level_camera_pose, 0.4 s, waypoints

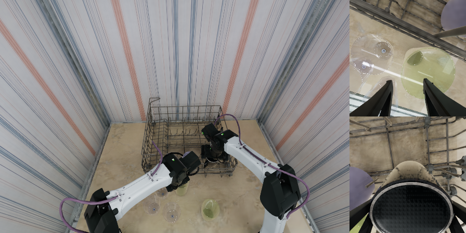R 179 760 435, 2 97 25, 99 1 -12, 83. L -20 731 291, -6 97 24, 89 -6 45, 38. Camera 898, -2 72 70, 100 3 0
R545690359502597525599501488083 L495683323494597524589494545038

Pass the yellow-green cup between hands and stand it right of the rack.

R544690359501596527599503487042 L494690322495598517586496550038
